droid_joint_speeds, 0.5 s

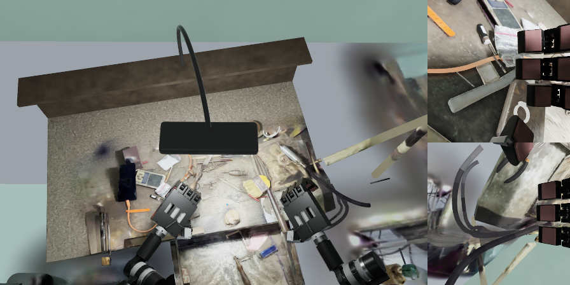R joints 94 -71 -114 -83 -18 -6 -3, 429 -291 79, 30 52 -80, 93 -36 11, 63, tips -25 91 162, -21 154 180, -26 178 157, -24 197 129. L joints 71 86 144 57 138 -27 45, 445 144 34, 13 -75 -65, -98 -18 1, 24, tips -21 -100 155, -23 -127 144, -40 -142 118, -39 -159 91. Camera 42 24 1452, 43 1 -90, 1 -100 -1

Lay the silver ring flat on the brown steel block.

[0.00, 0.00, 0.00, 0.00, 0.00, 0.00, 0.00, 0.47, 0.000, 0.000, 0.000, 0.000, 0.000, 0.000, 0.000, 0.000, 0.000, 0.000, 0.000, 0.000, -0.02, 0.00, 0.03, -0.04, -0.01, -0.03, -0.02, 0.81, 0.000, 0.000, 0.000, 0.000, 0.000, 0.000, 0.000, 0.000, 0.000, 0.000, 0.000, 0.000]
